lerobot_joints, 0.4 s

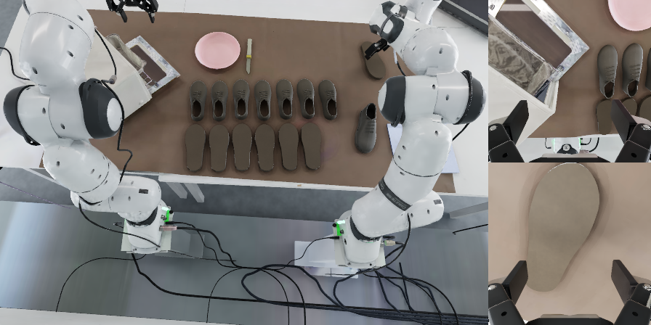R joints 11 27 -23 -98 22 130 127, 697 -475 71, 15 9 -98, -54 84 0, 86. L joints -4 2 1 -90 -2 89 1, 555 409 332, -8 -3 -100, 0 -100 3, 88. Camera -180 20 1085, 33 2 -94, 6 -100 0
{"right_j1.pos": 11.3, "right_j2.pos": 27.3, "right_j3.pos": -22.7, "right_j4.pos": -97.6, "right_j5.pos": 22.4, "right_j6.pos": 130.0, "right_j7.pos": 127.0, "right_grip.pos": 97, "left_j1.pos": -3.9, "left_j2.pos": 2.3, "left_j3.pos": 0.5, "left_j4.pos": -89.7, "left_j5.pos": -2.3, "left_j6.pos": 88.7, "left_j7.pos": 0.7, "left_grip.pos": 100}

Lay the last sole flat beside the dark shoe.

{"right_j1.pos": 11.9, "right_j2.pos": 31.7, "right_j3.pos": -24.0, "right_j4.pos": -92.7, "right_j5.pos": 24.7, "right_j6.pos": 131.0, "right_j7.pos": 138.1, "right_grip.pos": 98, "left_j1.pos": -3.9, "left_j2.pos": 2.3, "left_j3.pos": 0.5, "left_j4.pos": -89.7, "left_j5.pos": -2.3, "left_j6.pos": 88.7, "left_j7.pos": 0.7, "left_grip.pos": 100}
